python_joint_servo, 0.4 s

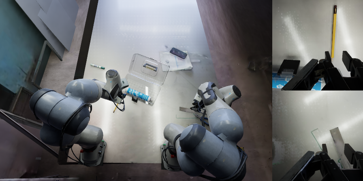R joints -24 -32 -15 -167 14 127 73, 268 -412 173, 10 35 -93, 88 -47 -8, 39. L joints -6 -11 -20 -162 -10 152 0, 333 135 105, 0 -2 -100, 30 95 -2, 30. Camera -169 -17 1214, 46 1 -89, 5 -100 1
right.servo_j([-0.420, -0.555, -0.268, -2.907, 0.250, 2.224, 1.267])
right.gripper.move(0.039)
left.servo_j([-0.111, -0.194, -0.350, -2.828, -0.176, 2.657, 0.007])
left.gripper.move(0.030)

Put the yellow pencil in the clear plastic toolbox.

right.servo_j([-0.467, -0.287, -0.553, -2.850, 0.228, 2.434, 0.912])
left.servo_j([-0.121, -0.179, -0.349, -2.837, -0.135, 2.675, -0.002])
